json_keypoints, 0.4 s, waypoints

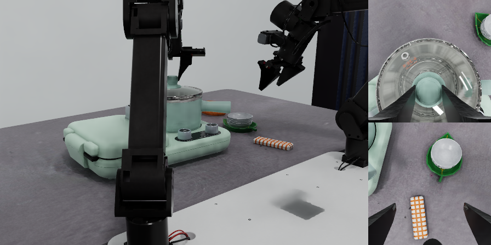R 247 -274 163, 49 6 -87, 13 -99 0, 87. L 394 -46 189, 36 -33 -87, -67 -74 1, 32. Camera -440 593 361, 75 -61 -27, -63 -78 0
{"right": {"points": [188.0, -281.2, 267.5, 240.1, -221.1, 162.9, 253.6, -327.2, 163.3]}, "left": {"points": [350.6, -6.2, 293.7, 376.2, -65.1, 189.0, 411.2, -26.2, 188.8]}}

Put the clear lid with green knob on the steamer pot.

{"right": {"points": [188.2, -281.4, 267.4, 240.2, -221.0, 162.8, 253.8, -327.9, 163.4]}, "left": {"points": [350.2, -6.0, 291.2, 380.5, -60.8, 186.9, 407.2, -31.0, 186.7]}}
